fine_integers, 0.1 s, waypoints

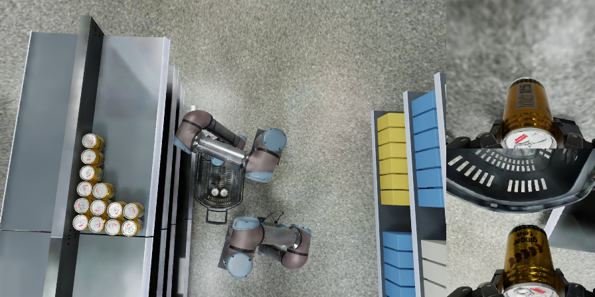R 332 -341 -687, 28 -57 -78, 90 44 0, 65. L -147 167 -1045, 50 13 -86, -25 97 0, 65. Camera 155 28 1300, 5 -15 -99, -96 -29 0
33238,-34079,-68670,13415,21367,-4731,6473,-14678,16692,-104471,-3283,25807,878,6496

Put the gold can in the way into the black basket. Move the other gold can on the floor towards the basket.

29382,-29228,-68568,15890,19774,-5787,2483,-13818,7510,-104850,-6368,25306,1738,2483
